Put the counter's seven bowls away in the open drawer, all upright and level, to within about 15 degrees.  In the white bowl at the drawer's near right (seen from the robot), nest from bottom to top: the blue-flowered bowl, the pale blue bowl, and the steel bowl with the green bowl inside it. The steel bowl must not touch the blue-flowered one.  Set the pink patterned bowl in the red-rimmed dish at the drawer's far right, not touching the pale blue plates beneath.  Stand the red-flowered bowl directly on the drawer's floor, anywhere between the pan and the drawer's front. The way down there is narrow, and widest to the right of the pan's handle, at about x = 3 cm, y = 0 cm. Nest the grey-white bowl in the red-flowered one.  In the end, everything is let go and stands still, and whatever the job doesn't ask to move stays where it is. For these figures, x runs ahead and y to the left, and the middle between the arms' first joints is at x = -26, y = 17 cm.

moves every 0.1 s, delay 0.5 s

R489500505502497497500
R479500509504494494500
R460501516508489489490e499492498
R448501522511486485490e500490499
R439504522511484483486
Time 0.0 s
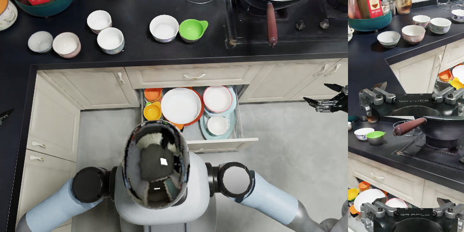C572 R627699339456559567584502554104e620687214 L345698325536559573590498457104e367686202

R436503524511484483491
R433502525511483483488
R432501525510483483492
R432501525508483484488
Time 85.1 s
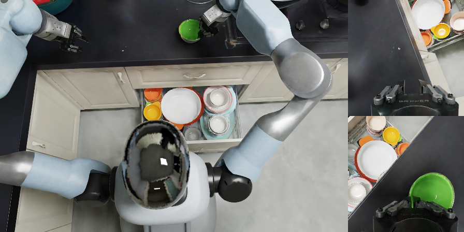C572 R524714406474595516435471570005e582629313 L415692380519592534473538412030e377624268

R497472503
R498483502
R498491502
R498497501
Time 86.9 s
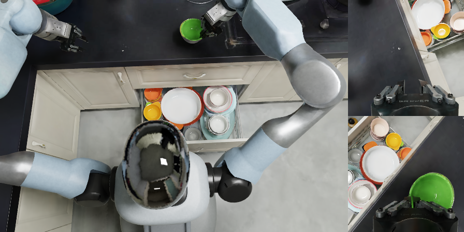C572 R526703395474595516435470570005e588624303 L415692380519592534473538412030e377624268

R520544454e539535475
R522559470499498500496e535541489
R519563483
R521566488498498500496
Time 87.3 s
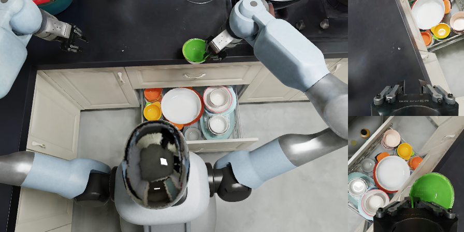C572 R528703369474595517435470570005e602625285 L415692380519592534473538412030e377624268

R521566489497498500496
R521567489e519541500
R521566490498499500496e518543499
R520566490
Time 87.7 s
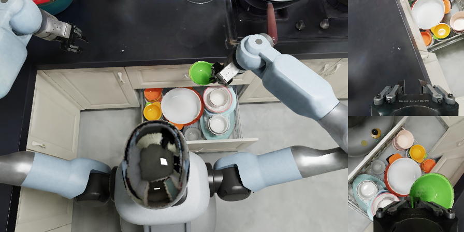C572 R536720355474595517434470568005e615637275 L415692380519592534473538412030e377624268

R520565490498498501496
R521566490
R523566491
R524566490498500500496e502519508
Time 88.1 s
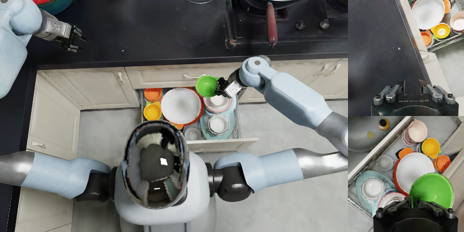C572 R545746352475595516432470567005e623651274 L415692380519592534473538412030e377624268

R525567490e500516513
R523562492498499500496
R522558492
R517543494
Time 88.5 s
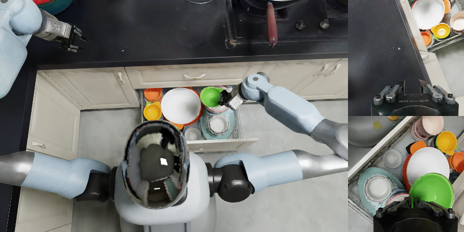C572 R553771350473595516430470565005e626662275 L415692380519592534473538412030e377624268

R513531494
R507514498
R504505498e501504499
R501501499
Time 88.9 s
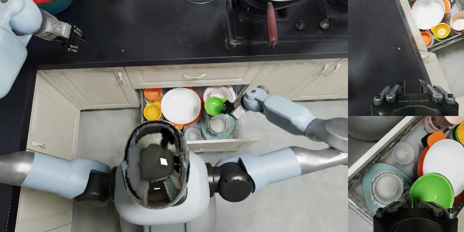C572 R562796348472595515430470564005e626667280 L415692380519592534473538412030e377624268

R500502499
R500502498
hold
hold
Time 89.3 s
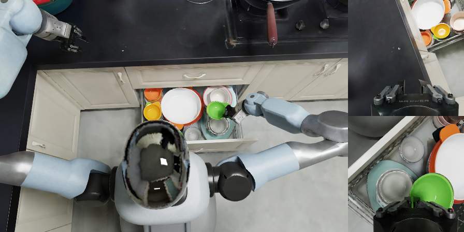C572 R566806346473595514429471564005e624668286 L415692380519592534473538412030e377624268

hold
R505507494
R509514489
R517526480
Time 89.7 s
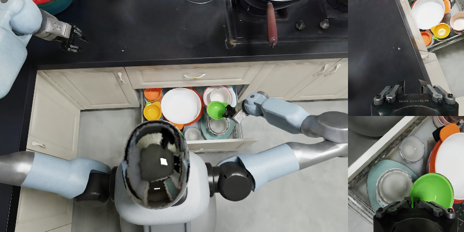C572 R566806346473595514429471565005e625669286 L415692380519592534473538412030e377624268

R523533476
R522541477
R517544484
R510540492
R506534498
R502524501e492514517
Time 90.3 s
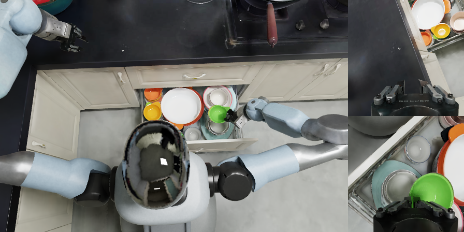C572 R570813341472595514429470564005e625672285 L415692380519592534473538412030e377624268

R503517501e496512509
R501508502501500499514
R499502504501500499512
R498499503500499500509
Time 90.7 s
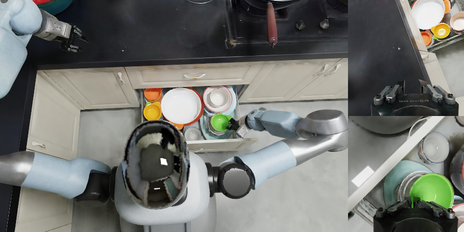C572 R574829335472595514430470564005e623676292 L415692380519592534473538412030e377624268

R498499501
hold
hold
hold
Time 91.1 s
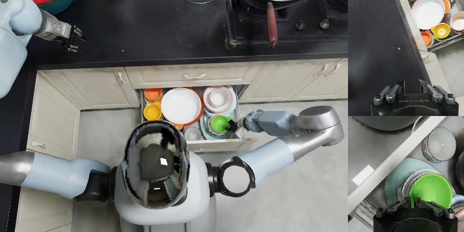C572 R575835336473595514429471564010e621680296 L415692380519592534473538412030e377624268

hold
hold
hold
hold
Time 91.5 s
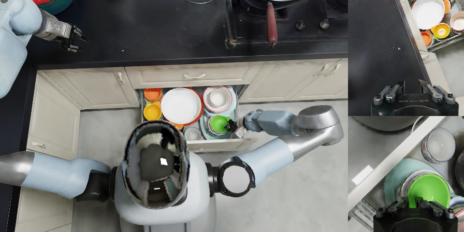C572 R574835336473595513429471564015e621680296 L415692380519592534473538412030e377624268

R504492499
R507484497
R509469494500501501509
R508458493500501501509
R502447497501501501509
R495440501501500502505
R490442506502500503505
R490446511503501502500e498541443
R494459508e497516473
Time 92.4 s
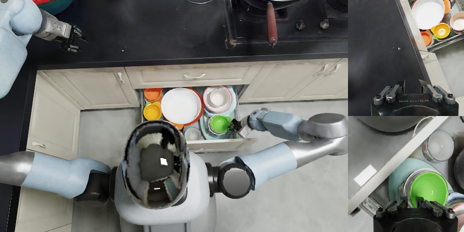C572 R579826334474596513428472564020e625678284 L415692380519592534473538412030e377624268

R496473502
R497489498
R497497499
R498501498
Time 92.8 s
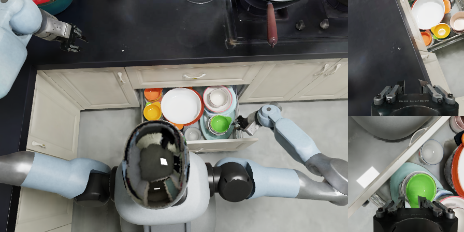C572 R580805333474596512429473565028e630690250 L415692380519592534473538412030e377624268

R499500498
R499501498
R499500498
hold
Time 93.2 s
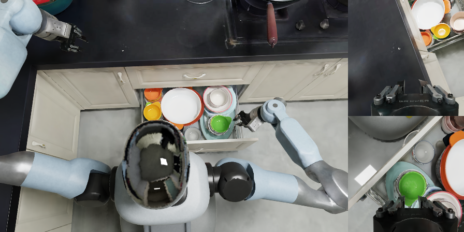C572 R579795334474596514429471564029e629695244 L415692380519592534473538412030e377624268

hold
hold
hold
hold
hold
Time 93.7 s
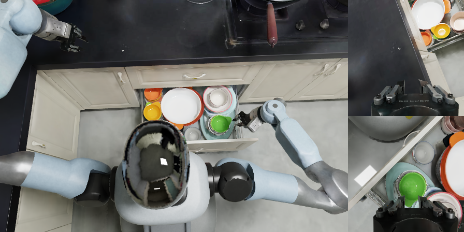C572 R579795334474595513429471564029e629695243 L415692380519592534473538412030e377624268

hold
hold
hold
hold
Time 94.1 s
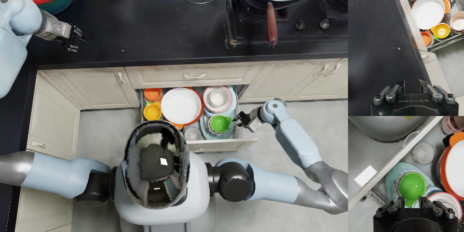C572 R578795334473595513429471564029e629695243 L415692380519592534473538412030e377624268

hold
hold
hold
hold
